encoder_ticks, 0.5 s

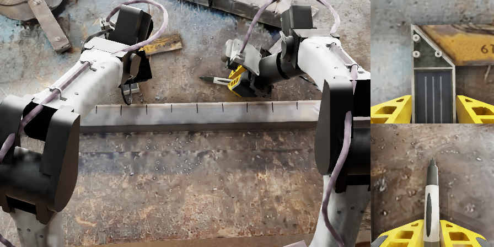R joints 1 127 87 -42 -43 -73, 432 -108 17, 9 69 -72, 98 -19 -6, 13. L joints -17 119 82 -31 -13 -26, 459 130 25, 42 11 -90, 21 -98 -2, 39. Camera 15 -4 857, 36 0 -93, 0 -100 -1
2062,3492,3038,1570,1558,1216,13,1852,3400,2982,1691,1903,1747,39

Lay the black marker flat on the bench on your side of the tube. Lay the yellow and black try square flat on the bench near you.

2060,3457,3071,1534,1556,1214,0,1851,3375,3008,1655,1900,1742,0
